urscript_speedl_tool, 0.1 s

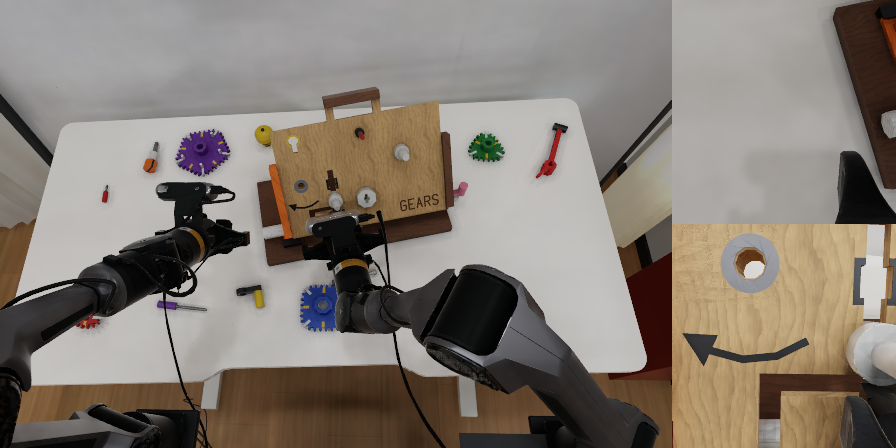R -42 766 359, -17 43 89, 98 -1 19, 16. L -245 705 318, 3 82 57, 100 -1 -4, 30. Camera 873, -5 91 41, 100 6 0

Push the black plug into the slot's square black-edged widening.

speedl(in_tool([0.025, -0.004, 0.006, 0.00, 0.00, 0.00]), a=5) # right
rq_move(255) # right
speedl(in_tool([0.000, 0.000, 0.000, 0.00, 0.00, 0.00]), a=5) # left
rq_move(177) # left
